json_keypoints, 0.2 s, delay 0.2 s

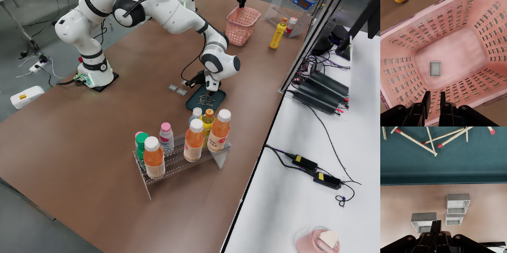R 477 -321 56, -71 3 -70, -4 -100 0, 1. L 481 449 217, 11 2 -99, -45 -89 -7, 18. Camera 888 -1139 884, -24 54 -81, 87 49 6
{"right": {"points": [562.6, -324.3, 140.8, 477.9, -310.3, 56.3, 477.0, -330.9, 56.4]}, "left": {"points": [467.4, 445.9, 336.0, 471.9, 431.6, 215.4, 489.3, 465.6, 218.1]}}

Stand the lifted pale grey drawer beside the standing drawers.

{"right": {"points": [562.9, -324.0, 132.0, 479.8, -309.1, 46.1, 478.7, -329.9, 46.1]}, "left": {"points": [470.7, 445.8, 308.1, 475.0, 431.8, 187.5, 492.2, 465.4, 190.1]}}
